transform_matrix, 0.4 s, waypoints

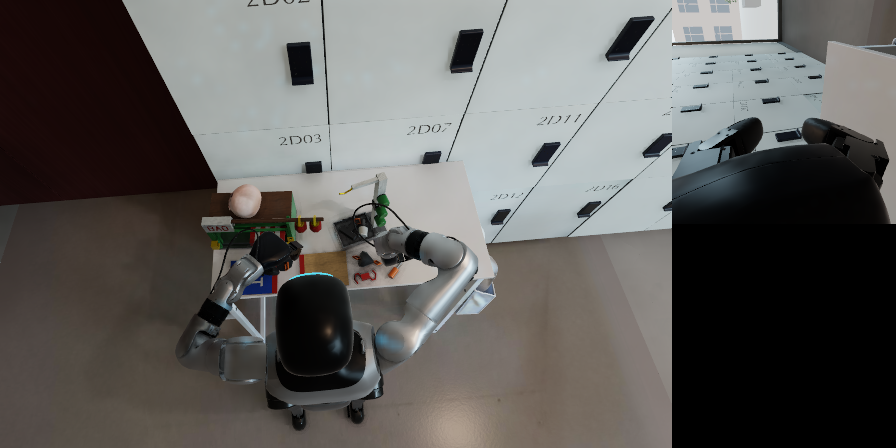R 270 -252 146, 11 -96 -25, 0 25 -97, 32, tips -16 65 127, -16 105 125, -50 44 58. L 270 94 110, 2 -15 -99, 55 -83 14, 41, tips 11 59 124, 13 109 132, 46 41 54. Camera -126 -34 1085, 46 -1 -89, -7 -100 -2
right matrix: -0.994 -0.001 0.107 0.270 -0.103 0.248 -0.963 -0.252 -0.026 -0.969 -0.247 0.146; gripper: 0.032; thumb: -0.016 0.065 0.127; index: -0.016 0.105 0.125; middle: -0.050 0.044 0.058
left matrix: 0.838 0.545 0.023 0.270 0.542 -0.827 -0.147 0.094 -0.061 0.136 -0.989 0.110; gripper: 0.041; thumb: 0.011 0.059 0.124; index: 0.013 0.109 0.132; middle: 0.046 0.041 0.054

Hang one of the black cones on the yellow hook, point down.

right matrix: -0.994 0.001 0.105 0.270 -0.102 0.247 -0.964 -0.252 -0.027 -0.969 -0.246 0.146; gripper: 0.039
left matrix: 0.647 0.736 -0.201 0.321 0.589 -0.649 -0.481 0.062 -0.484 0.193 -0.853 0.206; gripper: 0.000
